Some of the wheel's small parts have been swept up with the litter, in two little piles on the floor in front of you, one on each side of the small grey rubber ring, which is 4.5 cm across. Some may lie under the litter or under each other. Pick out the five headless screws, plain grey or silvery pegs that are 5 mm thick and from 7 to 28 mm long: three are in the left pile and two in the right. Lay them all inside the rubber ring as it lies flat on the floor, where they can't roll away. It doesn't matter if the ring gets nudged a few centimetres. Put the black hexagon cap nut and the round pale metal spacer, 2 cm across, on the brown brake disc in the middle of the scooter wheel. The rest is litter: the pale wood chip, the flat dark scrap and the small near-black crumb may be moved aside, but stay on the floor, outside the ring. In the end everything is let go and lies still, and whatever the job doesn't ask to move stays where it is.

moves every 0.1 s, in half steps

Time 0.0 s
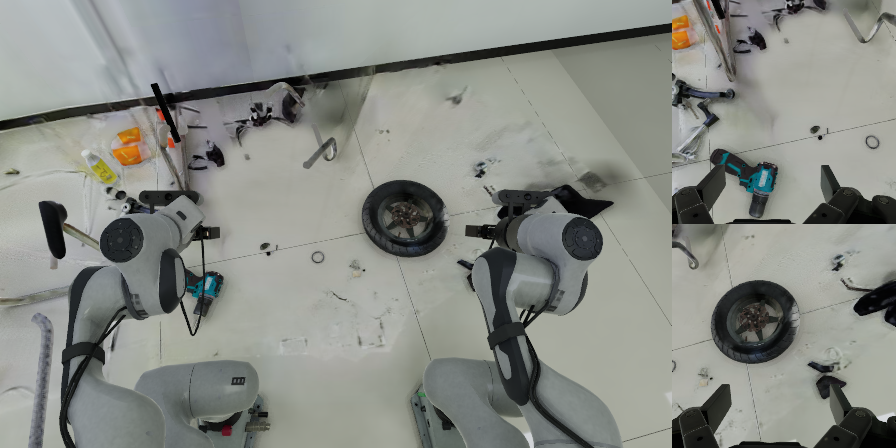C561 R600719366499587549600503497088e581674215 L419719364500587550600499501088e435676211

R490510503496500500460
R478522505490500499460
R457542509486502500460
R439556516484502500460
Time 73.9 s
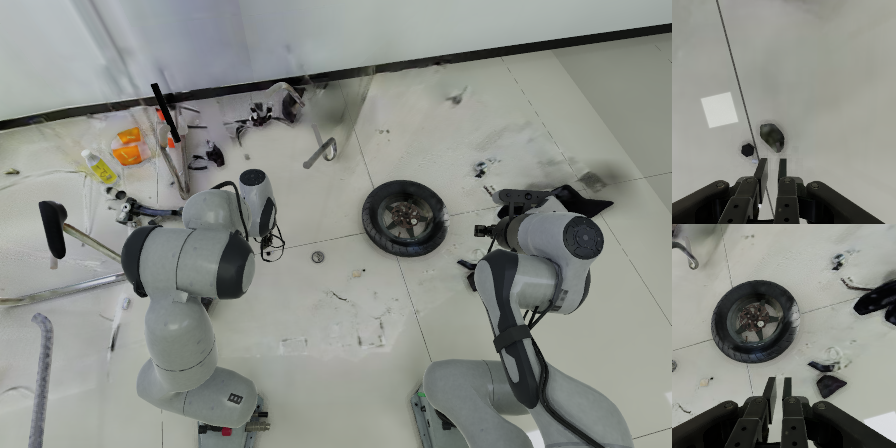C561 R600719366499587549600503497010e585675214 L450806401500600499498501600014e441659317

L482514502502478500500
L484520502502472500500
L484524502502468502500
L486524504502474502500
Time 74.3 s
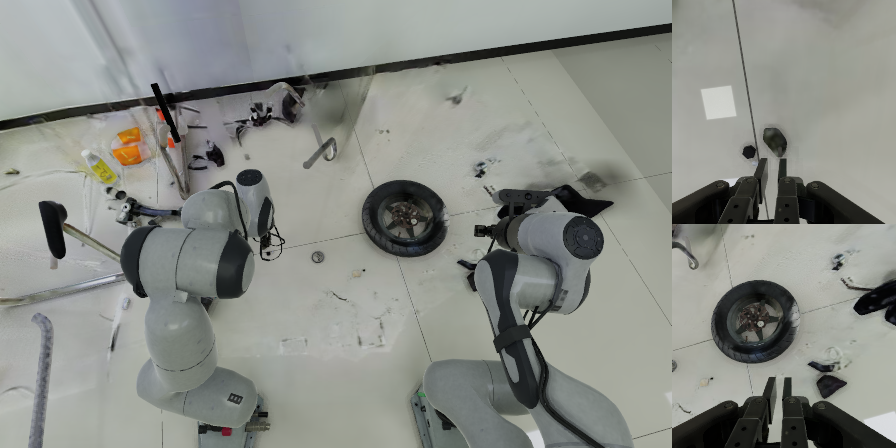C561 R600719366499587549600503497010e585675214 L449807400501600498488502599014e441659317

L489522505504482501500
L491522507504488501500
L491520509504492503500
L491520509504492503500
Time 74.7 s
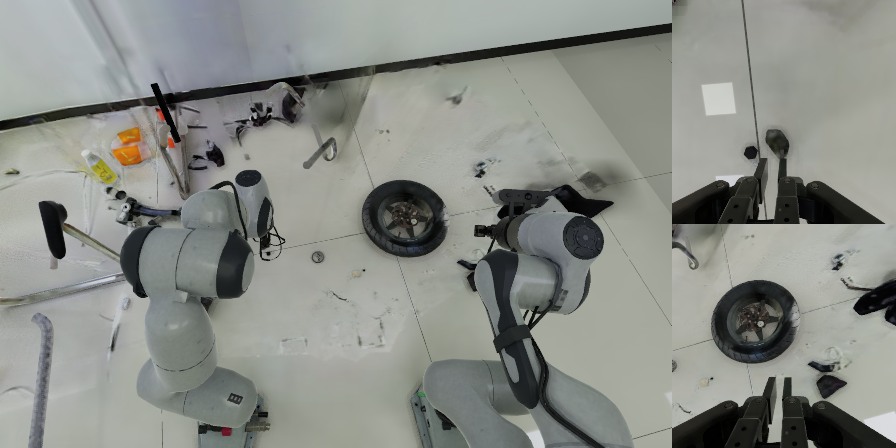C561 R600719366499587549600503497010e585675214 L449807400501600498484502599014e441659317

L491520511504492503500
L491520511504494503500
L491520511504494503500
L491520511504494503500
L491520511504494503500
L491520511504494503500
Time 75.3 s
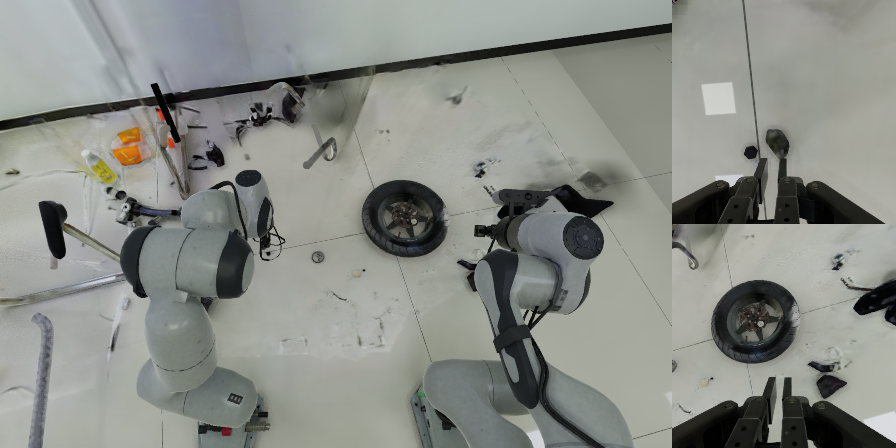C561 R600719366499587549600503497010e585675214 L449807400501600498484502599014e441659317

L491520511504494503500
L493518507502496504500
L497514504
L498508502
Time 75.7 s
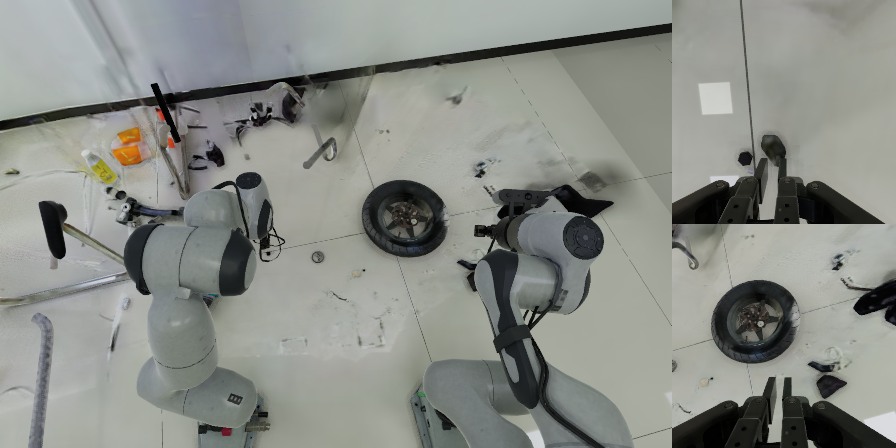C561 R600719366499587549600503497010e585675214 L448809400500600499482501598014e442660319

L500502504
L499498506
L499498506
L499498506
L499498506
L499498506
L499498504
L500498504
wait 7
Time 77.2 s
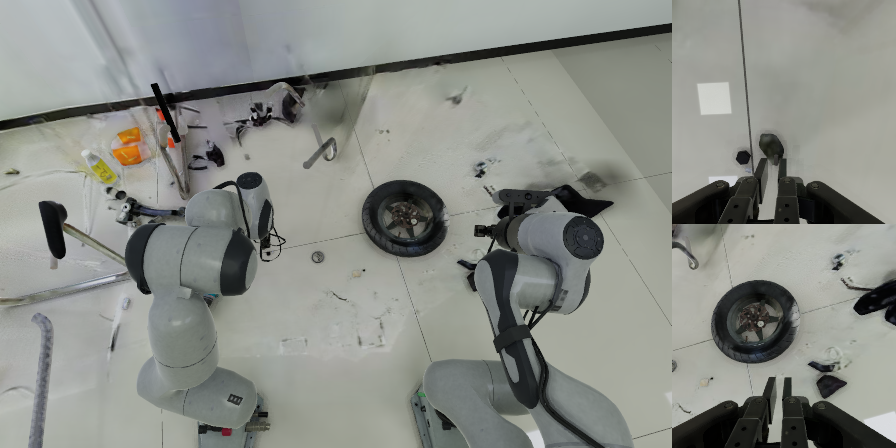C561 R600719366499587549600503497010e585675214 L448809401500600500482500598014e442661319

hold
hold
L498506500
L500512500
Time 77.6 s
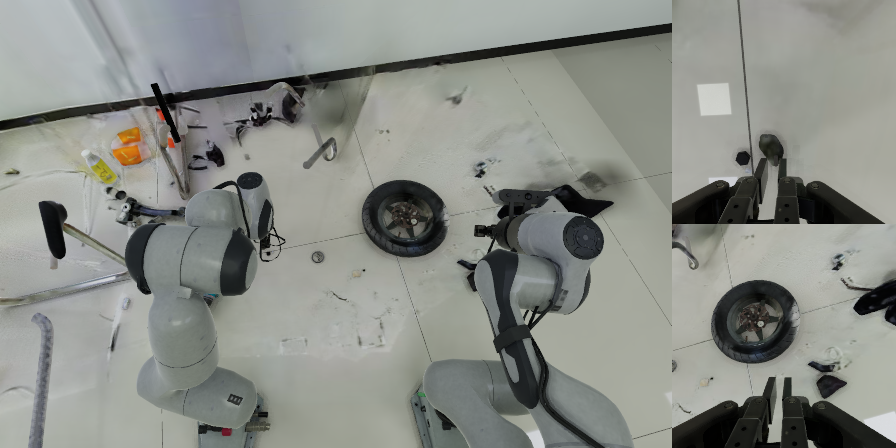C561 R600719366499587549600503497010e585675214 L448810401500600500482500598014e442661319

L500516500
L500520502
L500518502
L502516504
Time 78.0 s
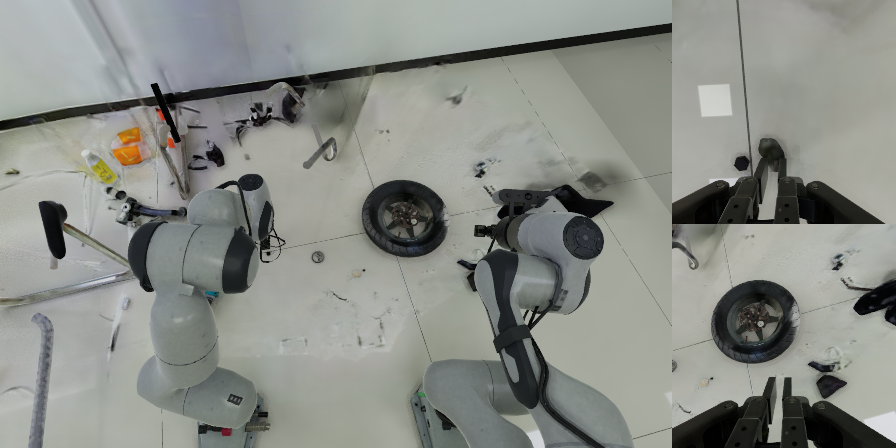C561 R600719366499587549600503497010e585675214 L447812401499600499482501598014e442662321

L502512504
L502508504
L504506501
L504504501
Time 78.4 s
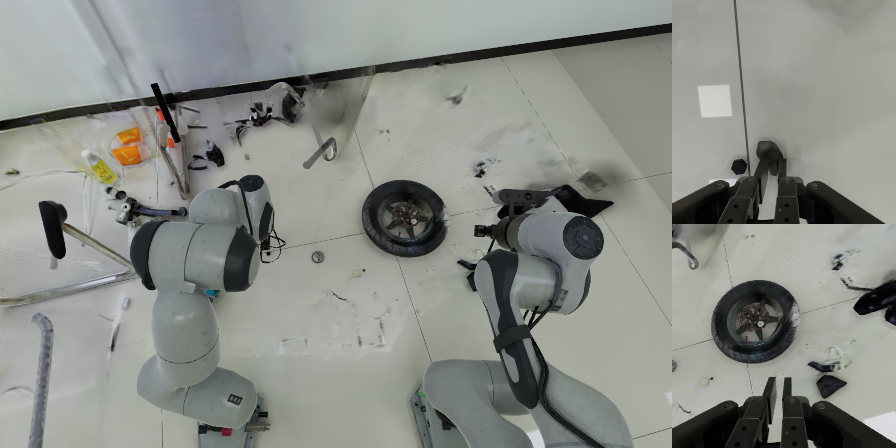C561 R600719366499587549600503497010e585675214 L447813401499600499482501598014e443662322

L504502501
L504502501
L504502501
L504502501
L504502500
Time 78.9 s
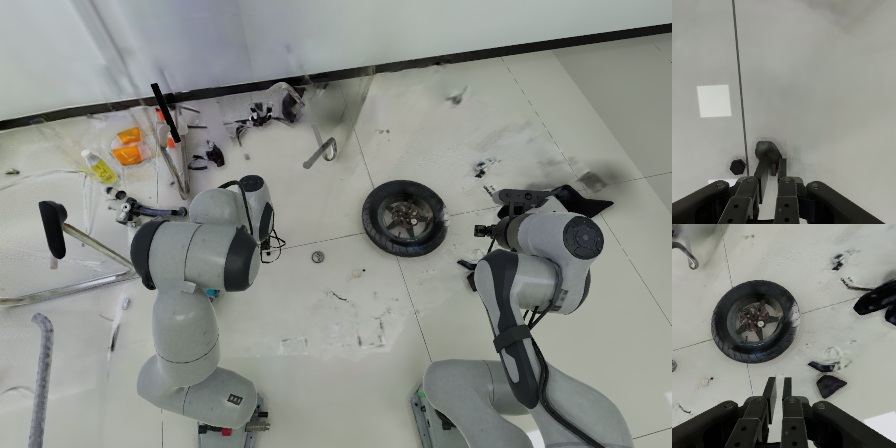C561 R600719366499587549600503497010e585675214 L447813401499600500482500598014e443663322

L504502500
L504500500
L504500500
L504500500
L504500500
L504500500
L504500500
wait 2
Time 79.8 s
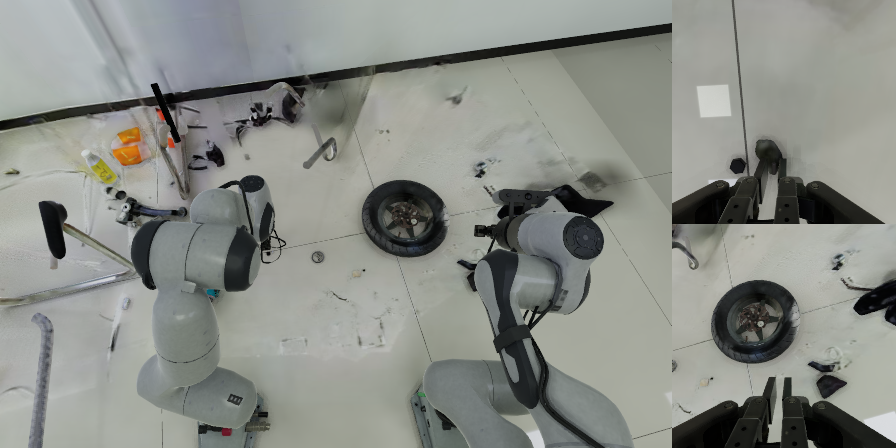C561 R600719366499587549600503497010e585675214 L448813401499600500482500598014e443663322

hold
hold
hold
hold
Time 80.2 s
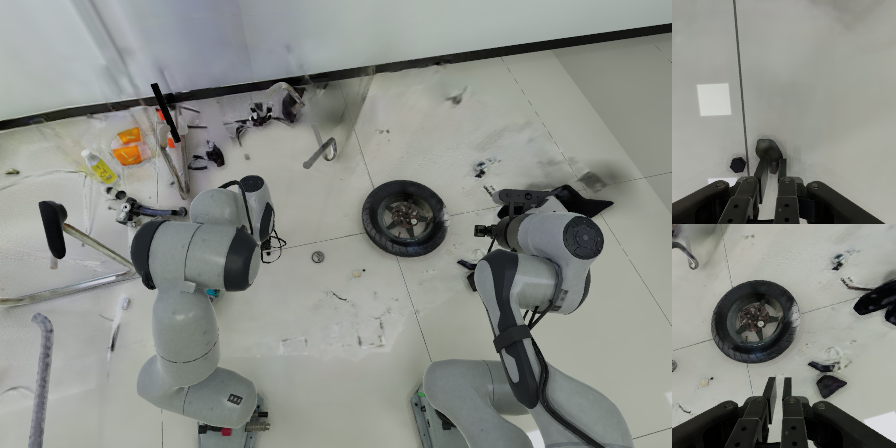C561 R600719366499587549600503497010e585675214 L448813401499600500481500598014e443663322

hold
hold
hold
hold
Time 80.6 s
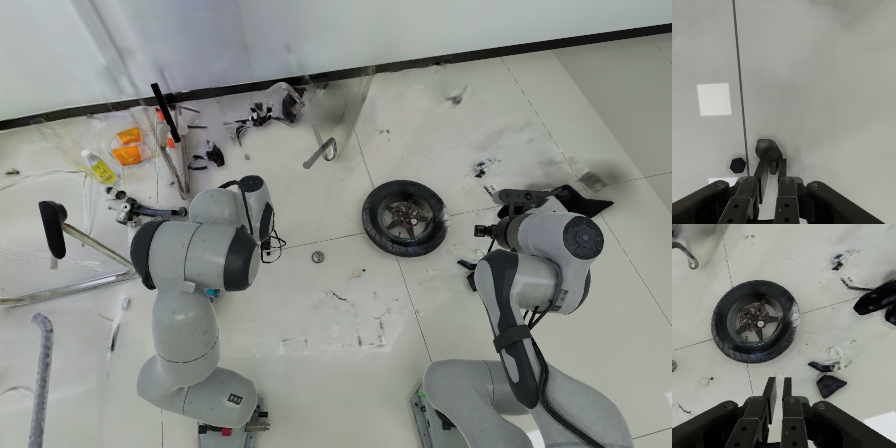C561 R600719366499587549600503497010e585675214 L448813401500600500482500598014e443663322

L500500500500500500485
L500500500500500500485
L500500500500500500486
hold
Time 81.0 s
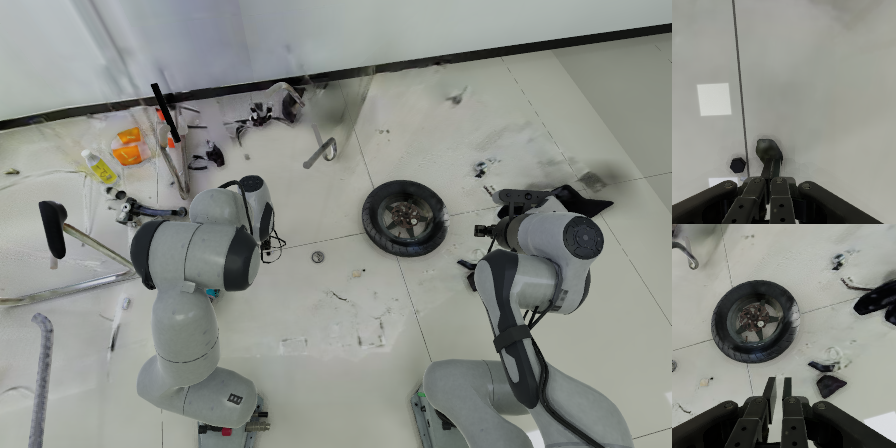C561 R600719366499587549600503497010e585675214 L448813401500600500482500598003e443663322

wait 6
L500488500
L500474500
L517460494500512500497
L536448485500522500497
L563450474500532500497
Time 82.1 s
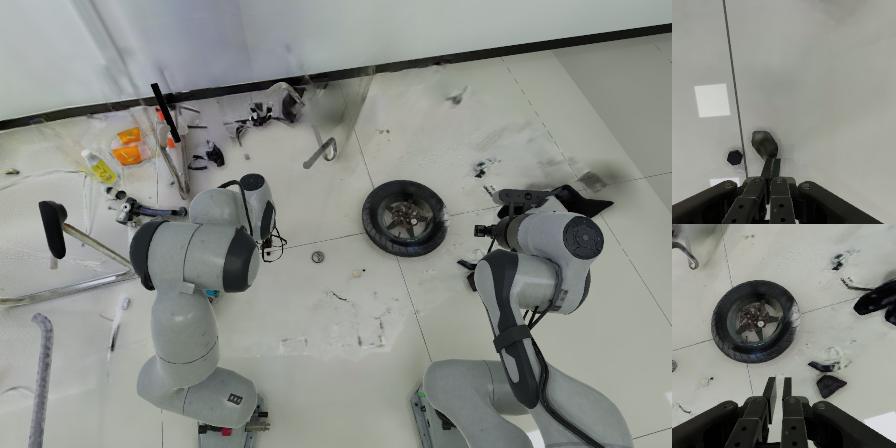C561 R600719366499587549600503497010e585675214 L451811403501600501487499599003e443662321

L582454462498534500497
L577464456496532502497
L574474450497532504497
L572480451497532506497
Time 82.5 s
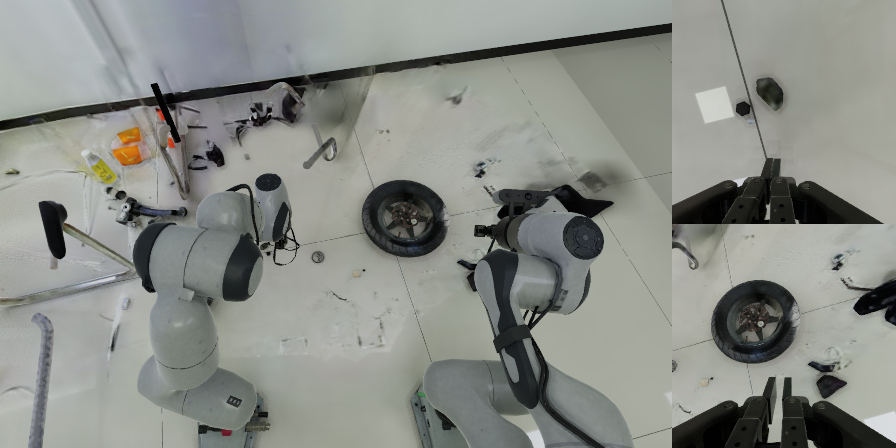C561 R600719366499587549600503497010e585675214 L464808400503600501502499600003e445660318

L569482451497532506497
L574482450497534506497
L577482452499536506497
L561482456499530506497
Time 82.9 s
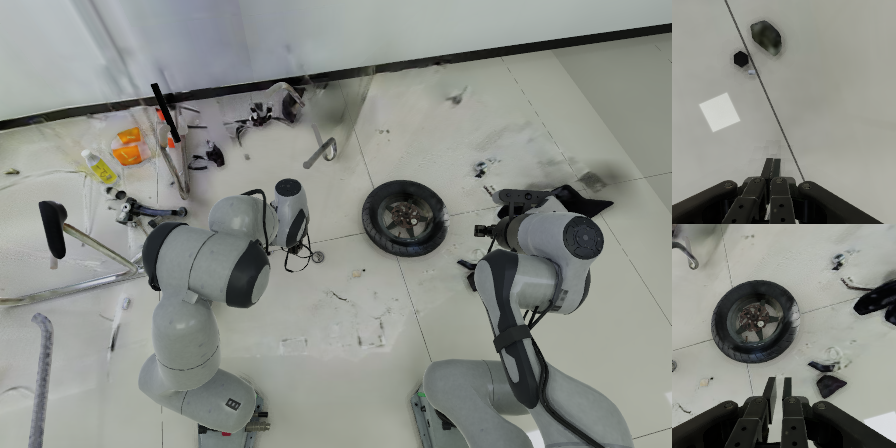C561 R600719366499587549600503497010e585675214 L478808395503600501518499598003e449660317

L554484461499532506497
L544486466499532506497
L537488471499530506497
L529494476499530506497
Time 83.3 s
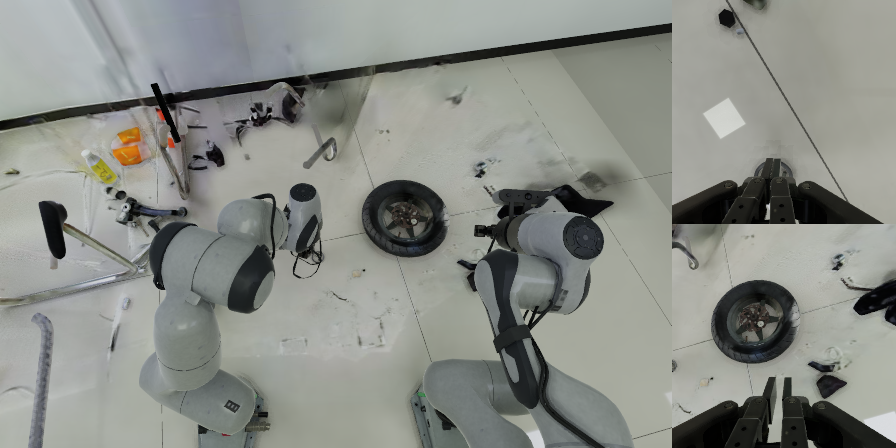C561 R600719366499587549600503497010e585675214 L487808392503600500532499595003e451660316

L522498479499530506497
L514502484499528506497
L508506487499524508497
L501512490499526508497
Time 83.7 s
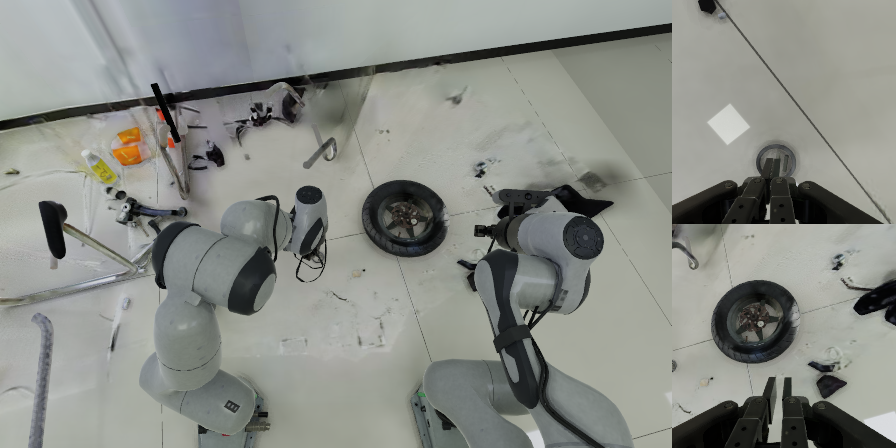C561 R600719366499587549600503497010e585675214 L490809390503600500543499590003e452660316

L497516492499530508497
L496518497501530506497
L496516499501522506497
L494512503501514506497
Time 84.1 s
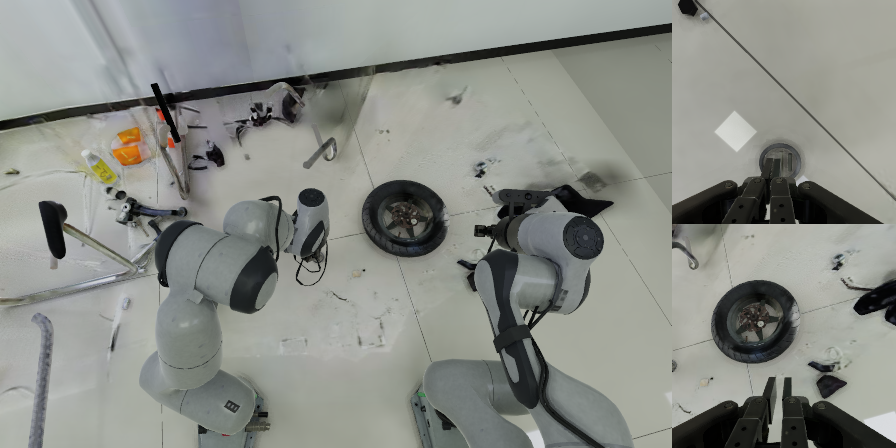C561 R600719366499587549600503497010e585675214 L491811388502600499553500585003e452661317

L495510505501508506497
L495508507502506504497
L495506505502504504497
L495504505
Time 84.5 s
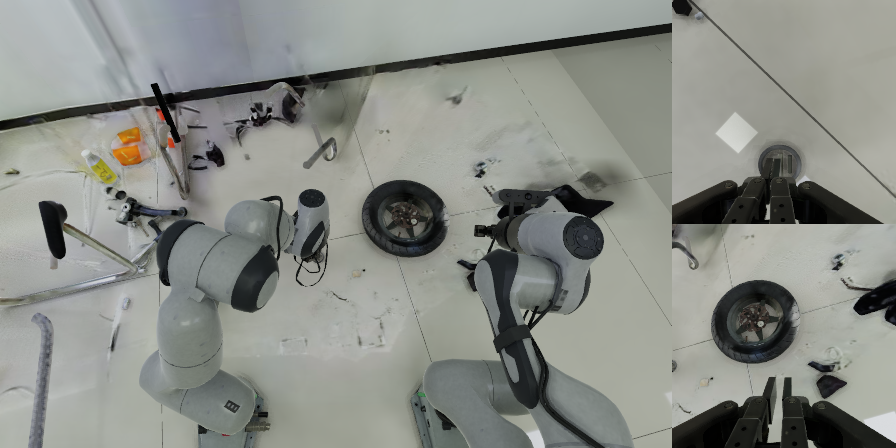C561 R600719366499587549600503497010e585675214 L491812389502600499554500584003e452662317

L494502503
L494500503
L495500505
L495500505
L495500505
L494500503
L494500503
L494500503
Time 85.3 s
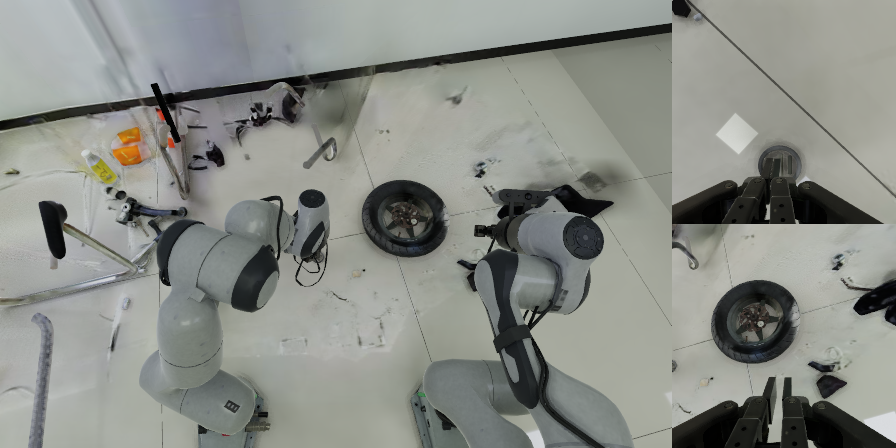C561 R600719366499587549600503497010e585675214 L491812389502600499555500583003e452662317

L494500503
L494500503
L496500502
hold
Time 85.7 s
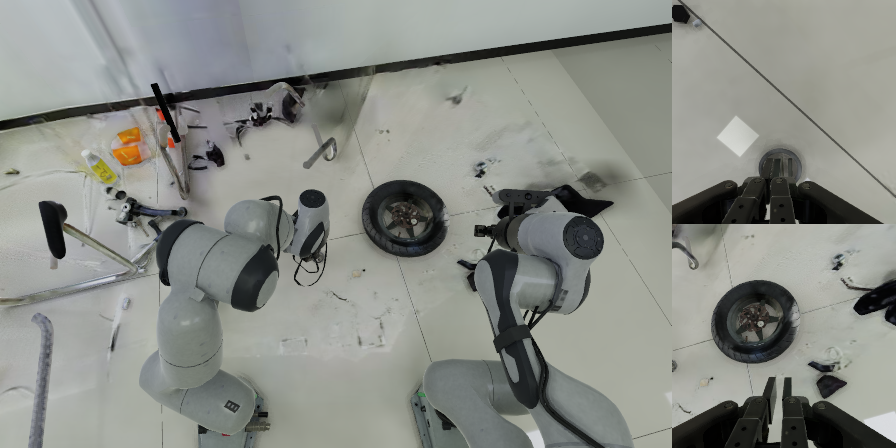C561 R600719366499587549600503497010e585675214 L490812389501600500556500583003e452662317

hold
hold
hold
L502500500500500500514
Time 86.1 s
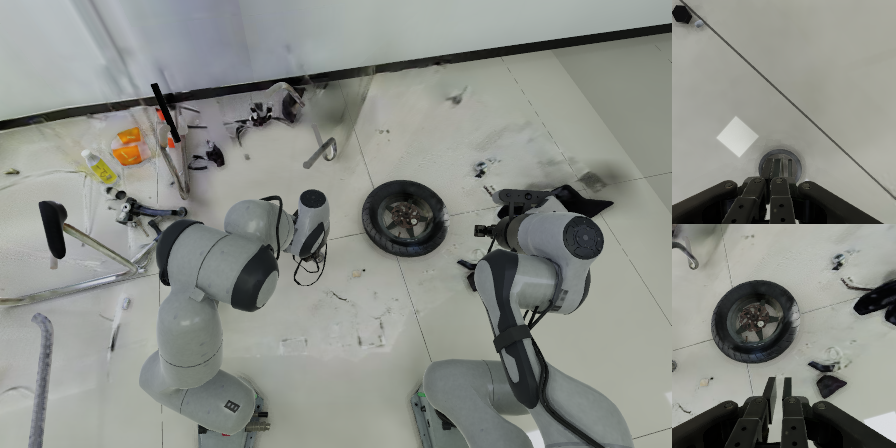C561 R600719366499587549600503497010e585675214 L490812389500600500556500583003e452662317

L502500500500500500514
L502500500500500500514
hold
hold
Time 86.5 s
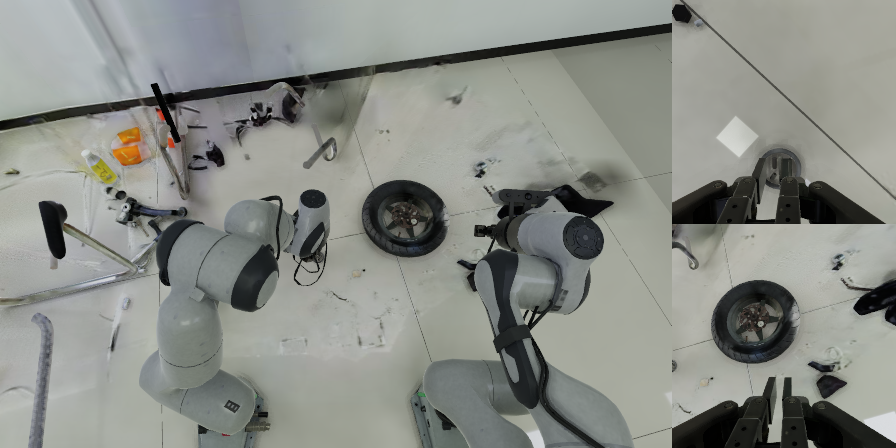C561 R600719366499587549600503497010e585675214 L490812389500600500556500583017e452662317

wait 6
L496490500500492500500
L492480501500484500500
L470474504500470500500
L444468505498458500500
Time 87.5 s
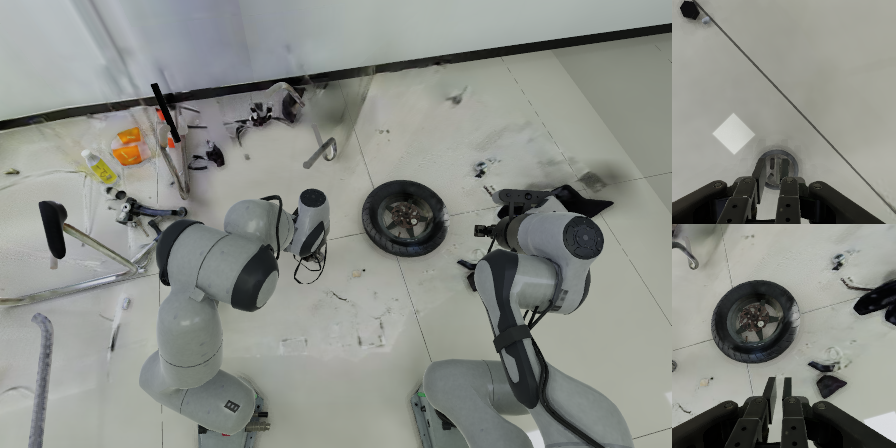C561 R600719366499587549600503497010e585675214 L489811390500600501548499588017e452662317

L418468506498452500500
L402468504498452500500
L408470493496458499500
L408472487496458497500
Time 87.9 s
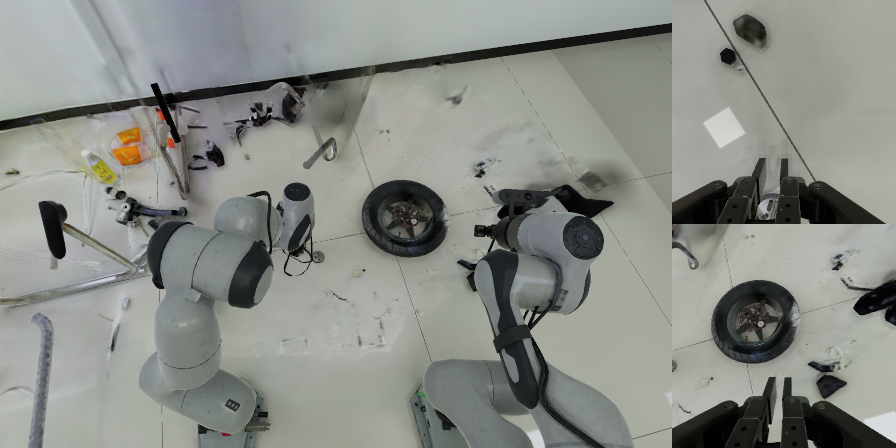C561 R600719366499587549600503497010e585675214 L476810395498600502528499596017e449661317

L411474483496456497500
L423476481496462497500
L429478483498462496500
L439480481497462494500
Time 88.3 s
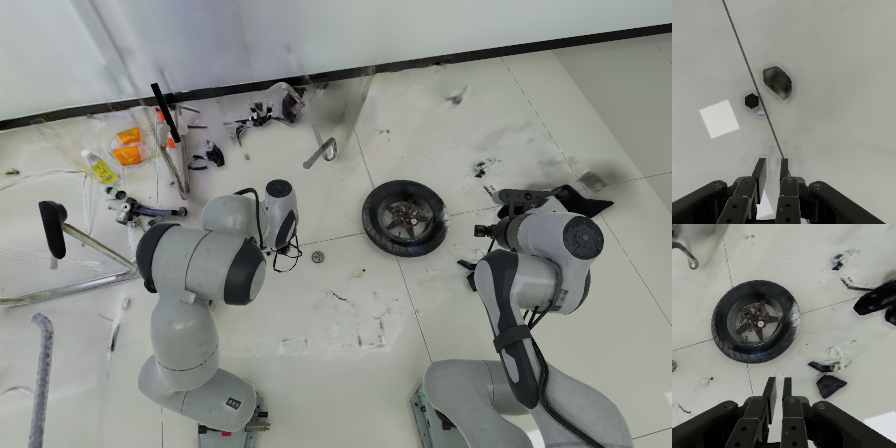C561 R600719366499587549600503497010e585675214 L464810396498600501509499600017e446660317

L447480482497464494500
L461482481497472494500
L470484482500472496500
L475484481499472494500
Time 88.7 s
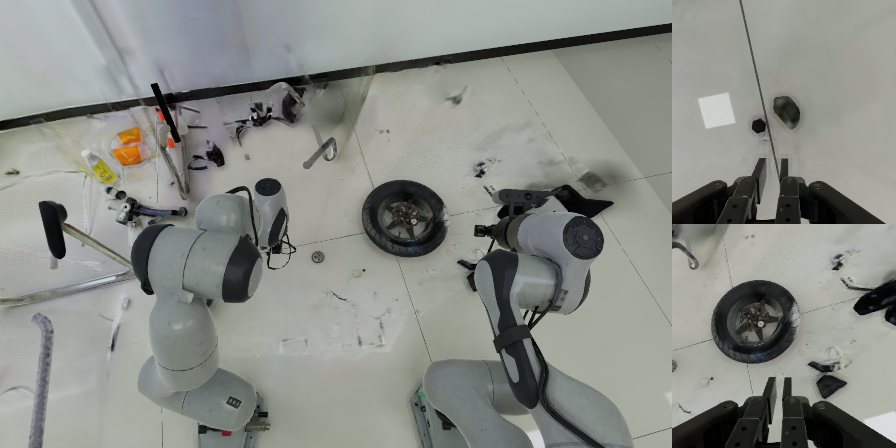C561 R600719366499587549600503497010e585675214 L458810397498600500495500600017e445660317

L479486480499472494500
L480486482499474494500
L480488484500476496500
L486492484500470496500
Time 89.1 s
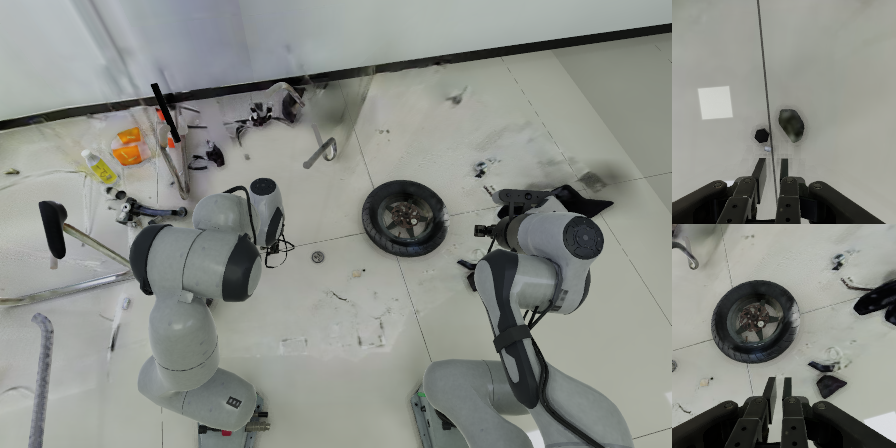C561 R600719366499587549600503497010e585675214 L455810397498600500483500599017e444660317

L490498483501462496500
L494500483501464494500
L498500484501474496500
L500498486500486496500
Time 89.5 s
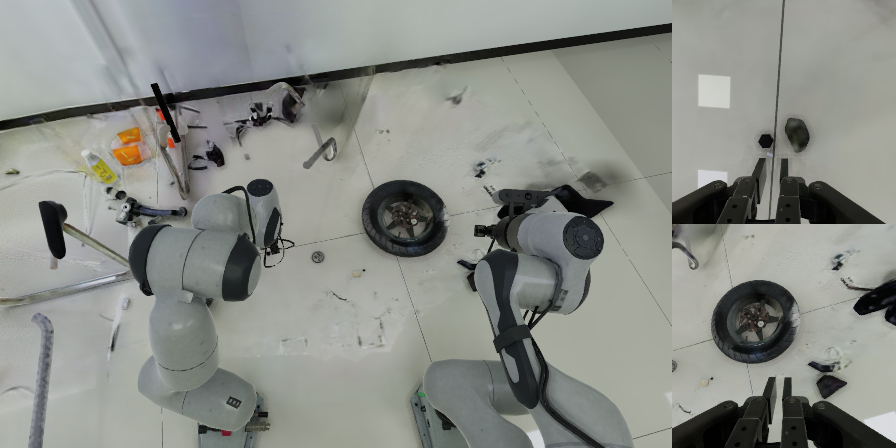C561 R600719366499587549600503497010e585675214 L454811396498600500469500595017e444660317

L502496488500492496500
L502496488500494496500
L503496490500494496500
L503496490500496496500
L503496490
L503496490
L503496490
L503496490
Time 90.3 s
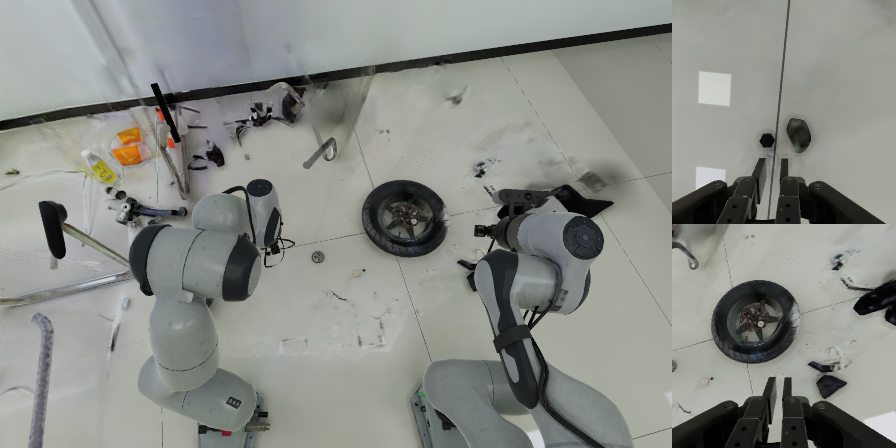C561 R600719366499587549600503497010e585675214 L454811396499600500467500594017e444660317

L501496488
L501496490
L499494492
L500494496
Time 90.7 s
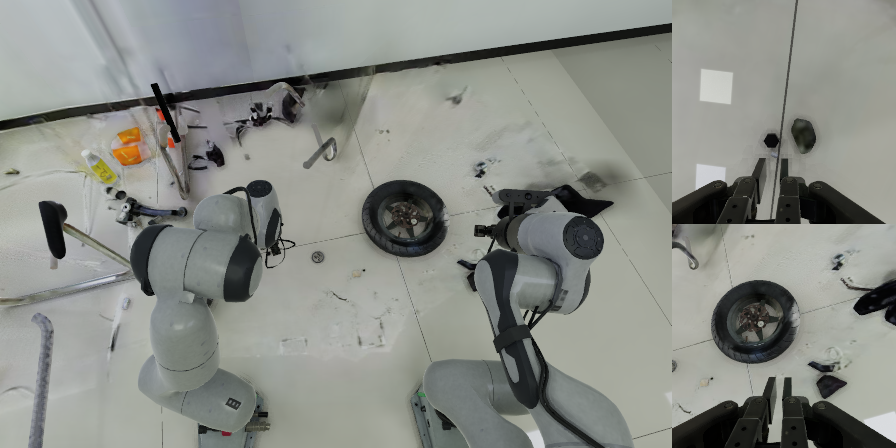C561 R600719366499587549600503497010e585675214 L454811395499600499465501594017e445660317

L498492496
L498492496
L498492496
L500492496
L500492496
L500492496
L500494496
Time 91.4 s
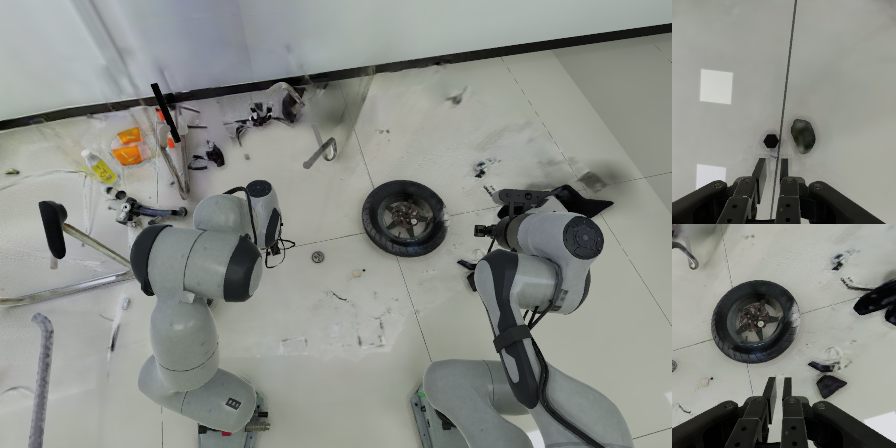C561 R600719366499587549600503497010e585675214 L454811395500600499466501594017e445660317

L500492496
L501496496502512500500
L502500498502524500500
L502504498502522500500
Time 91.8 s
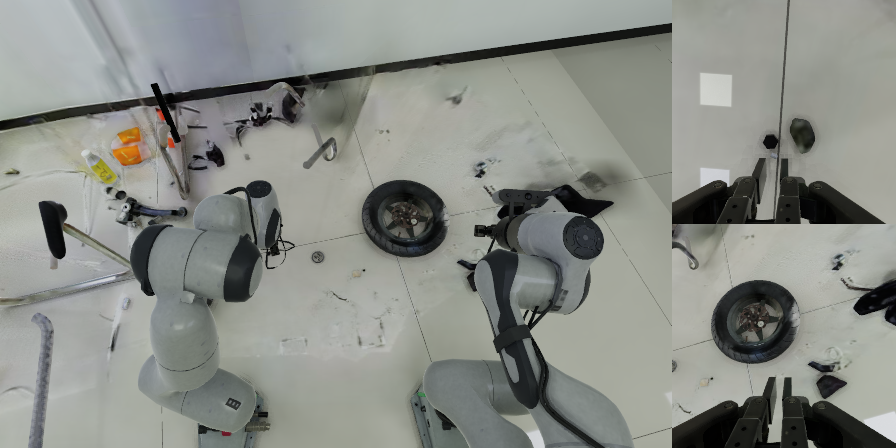C561 R600719366499587549600503497010e585675214 L454811395500600499472500596017e445660317

L502506498502514500500
L502510498502508500500
L504514500
L504516500
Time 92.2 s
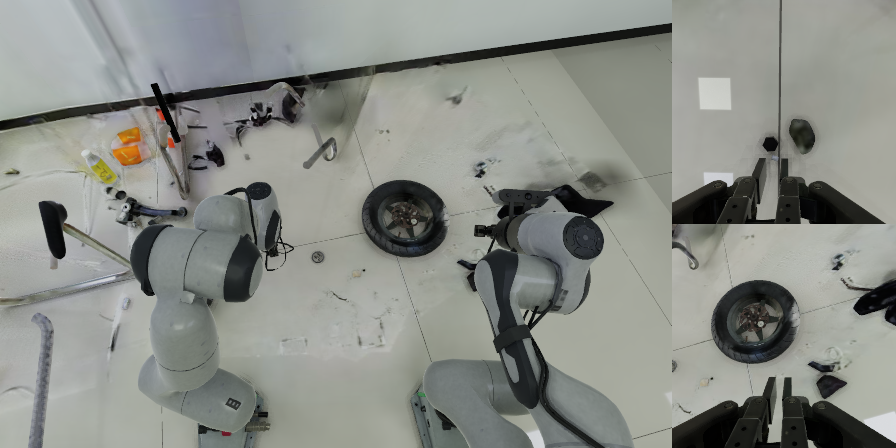C561 R600719366499587549600503497010e585675214 L454812395500600500475500597017e445660317

L504516501
L504516501
L502516504
L502516504
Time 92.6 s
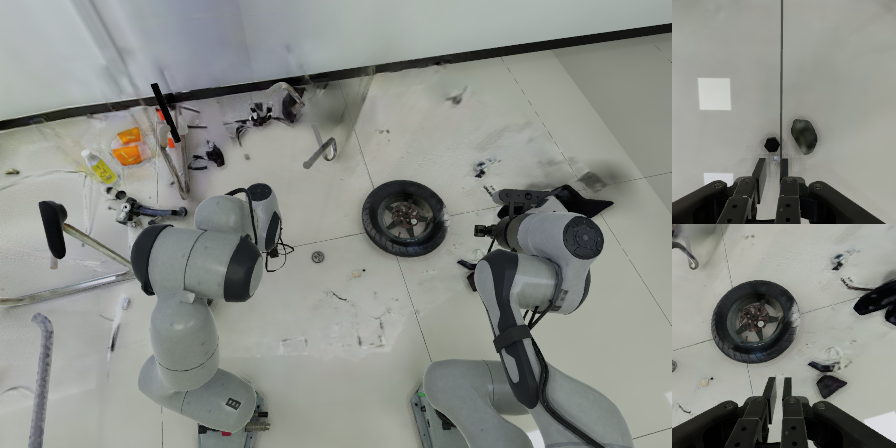C561 R600719366499587549600503497010e585675214 L454812394499600500476500597017e445660317

L503516506
L503516506
L503514506
L505514505
L505514505
L505512505
L503512506
L503512506
L503512506
L503512506
L503512506
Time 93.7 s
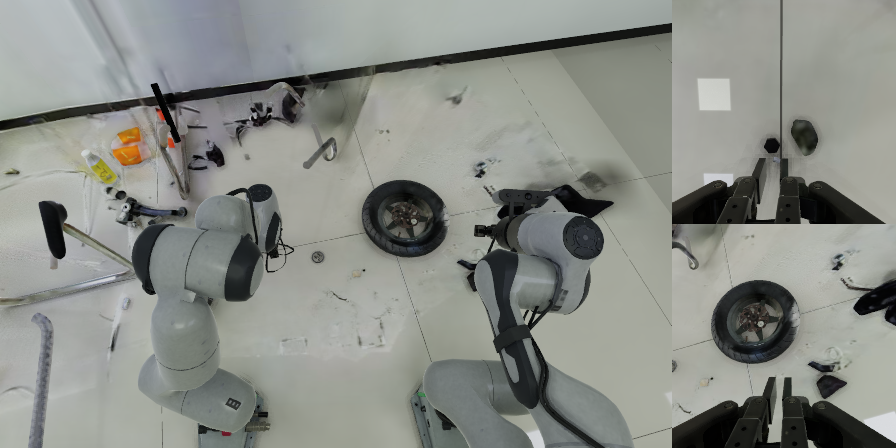C561 R600719366499587549600503497010e585675214 L454813394499600500476499597017e445660318

L503512506
L501510506
L501504506
L501500506
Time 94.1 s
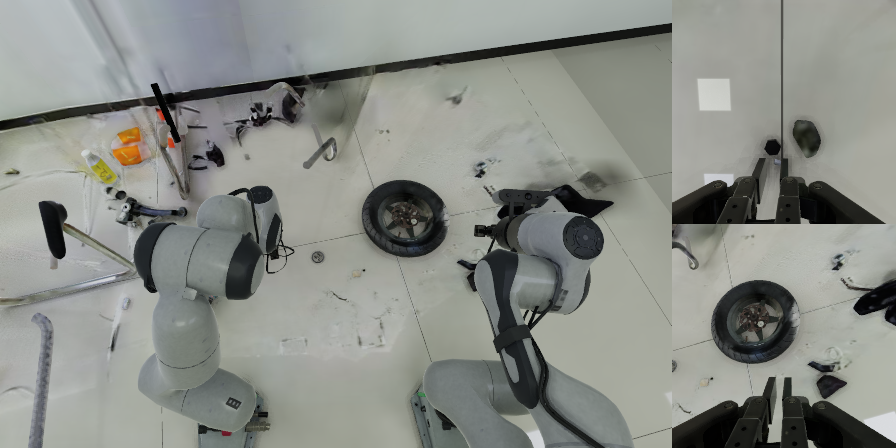C561 R600719366499587549600503497010e585675214 L454815394499600500476500597017e445661319

L501498508
L501498508
L501498508
L501498508
L501498508
L501498506
L500500504
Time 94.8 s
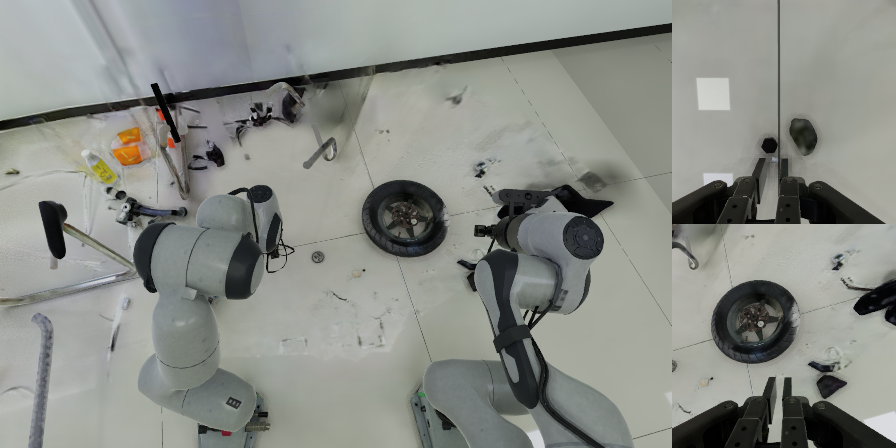C561 R600719366499587549600503497010e585675214 L454814395500600501476499597017e445661319

hold
hold
hold
L500502500498500500483
L500500500498500500483
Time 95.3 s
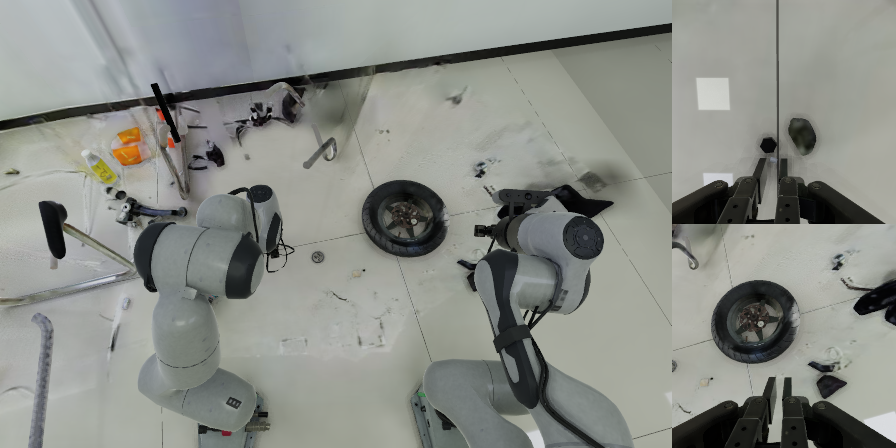C561 R600719366499587549600503497010e585675214 L455814395500600501476499597011e445661319

L500500498498500500484
L500500498498500500494
L500500496498500500494
L500500496498500500494
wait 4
L500496496
L500494496
L500488496
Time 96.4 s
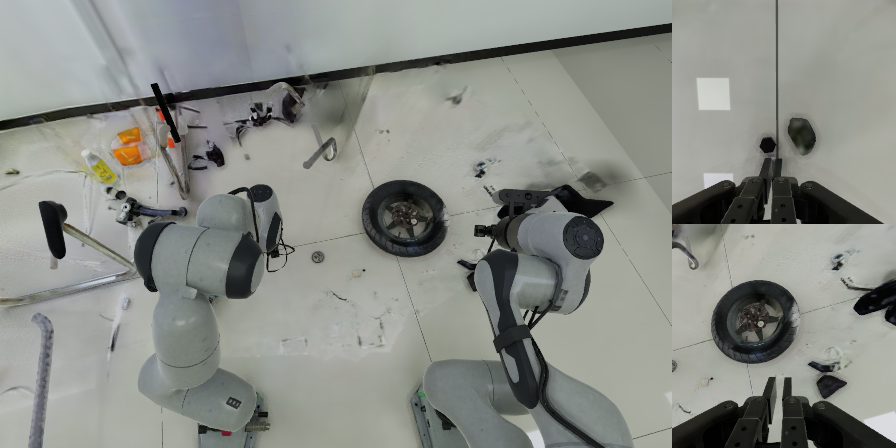C561 R600719366499587549600503497010e585675214 L455814395500600500476499597006e445661319

L500484498
L498478498
L498472498
L500466496500516500494
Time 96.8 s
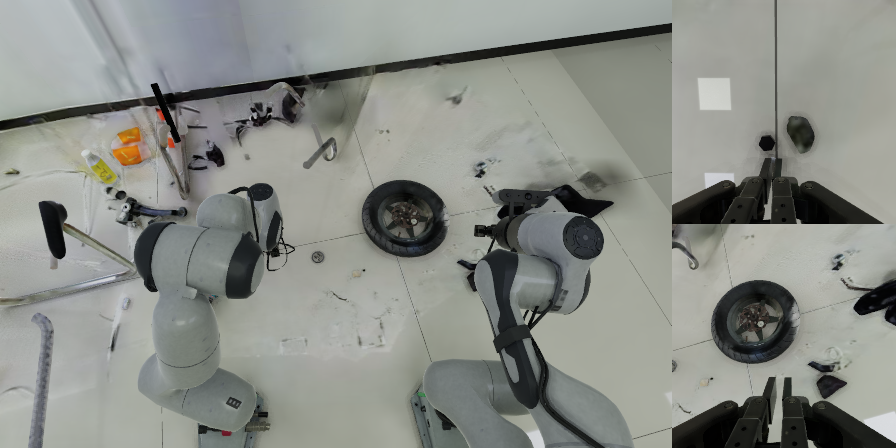C561 R600719366499587549600503497010e585675214 L455814395500600500477500597006e445661319

L501460494500532500494
L509456491500546500494
L514454486500552500494
L522458483500554502494
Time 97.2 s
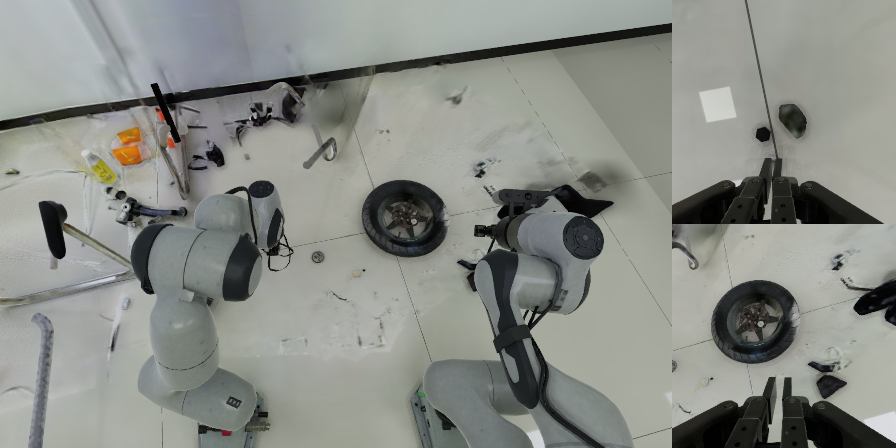C561 R600719366499587549600503497010e585675214 L457811395501600500498500600006e445660317

L524462483500556502494
L528466480500556502494
L530470478500556504494
L532474478502556504494
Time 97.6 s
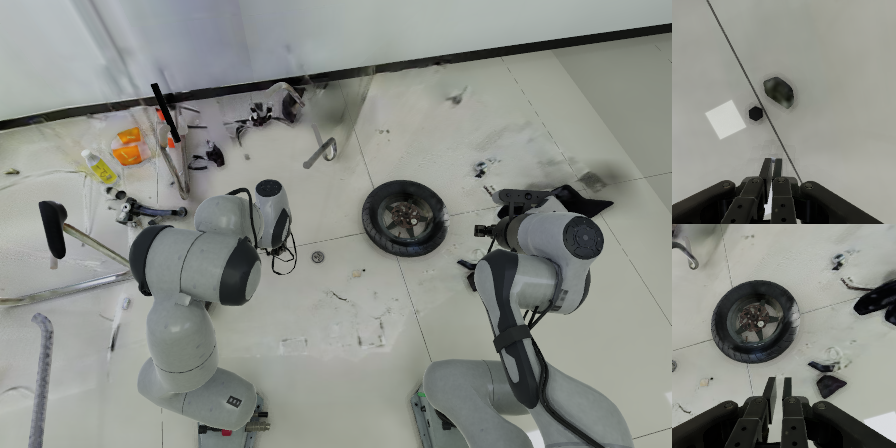C561 R600719366499587549600503497010e585675214 L463809394502600499525500597006e445659316

L533476476502556504494
L533478476502556504494
L533478474502556504494
L533478474502556504494
